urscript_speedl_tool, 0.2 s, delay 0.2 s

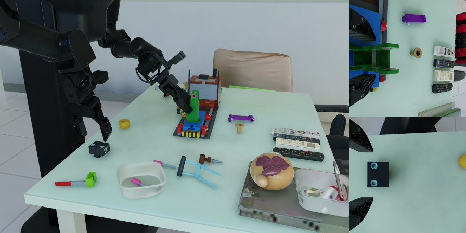R -273 481 1015, 9 97 25, 93 1 -37, 81. L 64 454 1234, 69 71 -14, -20 -1 -98, 62. Camera 556, 0 37 93, 100 0 0

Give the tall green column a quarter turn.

speedl(in_tool([0.000, 0.000, 0.000, 0.00, 0.00, 0.00]), a=5) # right
rq_move(56) # right
speedl(in_tool([-0.003, 0.000, 0.014, -0.01, -0.01, -0.02]), a=5) # left
rq_move(103) # left
